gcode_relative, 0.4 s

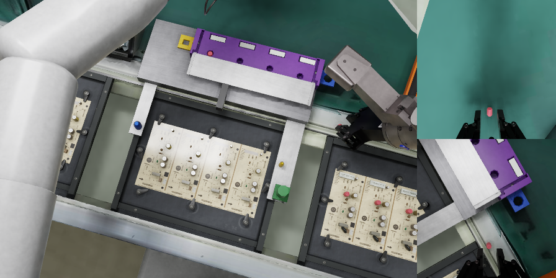R 399 -116 39, 17 31 -94, 87 -49 0, 19. L 617 121 32, 16 -10 -98, -88 -46 -10, 24. Camera 141 45 854, 20 8 -98, 27 -96 -2

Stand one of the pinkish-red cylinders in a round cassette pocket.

T1 G91 G1 X0.1 Y0.0 Z0.3 A0.0 B0.0 C0.0 S19.9
T2 G91 G1 X2.8 Y-1.4 Z-10.7 A0.0 B0.2 C-0.5 S23.5
